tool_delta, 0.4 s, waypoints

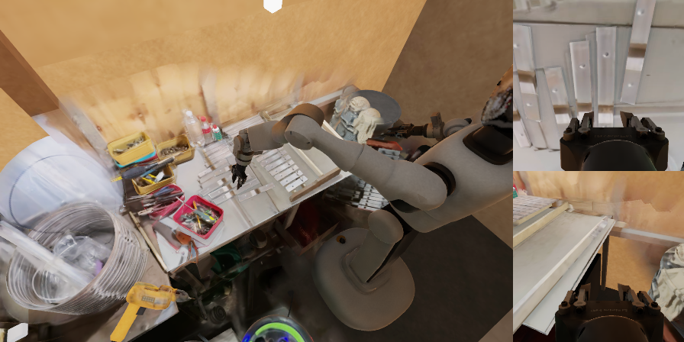R 714 929 924, -62 57 54, 65 -1 76, 45. L -110 1011 634, -24 96 -13, 51 1 -86, 45. Camera 1079, -1 81 58, 100 1 0

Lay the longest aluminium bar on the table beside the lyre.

R500500500500500500501 L493503540500500500501
